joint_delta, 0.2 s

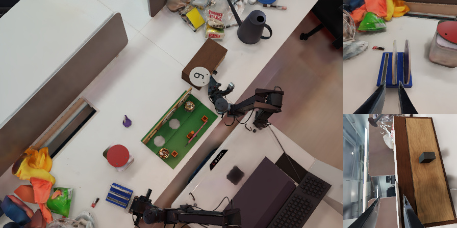R joints 31 93 19 66 64 100, 341 -284 119, 83 -55 -10, -8 7 -99, 36. L joints 40 42 14 -2 18 12, 241 438 104, 81 30 -50, 33 -94 -4, 19. Camera 152 249 1498, 16 -18 -97, -76 -65 0

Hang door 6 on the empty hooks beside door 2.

R489506504504483492501 L500500500500500500501
